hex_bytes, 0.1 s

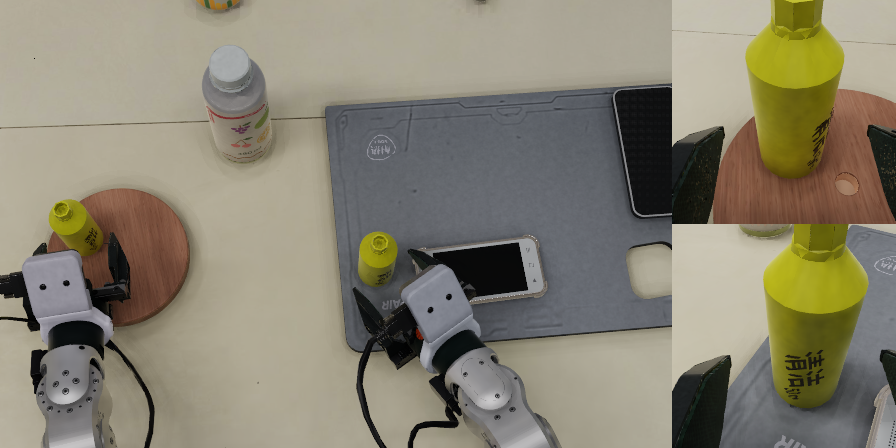R 51 907 249, -54 36 76, 81 0 58, 64. L -252 901 277, -16 37 92, 99 1 17, 63. Camera 962, 0 95 32, 100 0 0

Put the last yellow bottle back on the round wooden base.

80883F7388008008003737FB8A477D7727FD83839D
